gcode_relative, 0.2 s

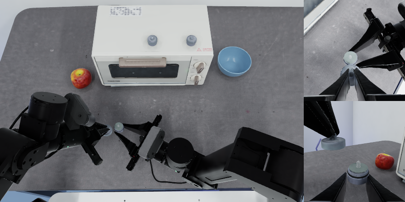R 232 107 135, 51 86 -1, 86 -51 1, 25. L 213 145 196, 37 -55 -75, -83 -56 0, 8. Camera 5 23 779, 44 0 -90, -2 -100 -1

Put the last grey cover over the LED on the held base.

T1 G91 G1 X0.0 Y0.0 Z0.0 A0.0 B0.0 C0.0 S0.0
T2 G91 G1 X3.9 Y-6.0 Z-0.3 A0.0 B0.0 C0.0 S0.0
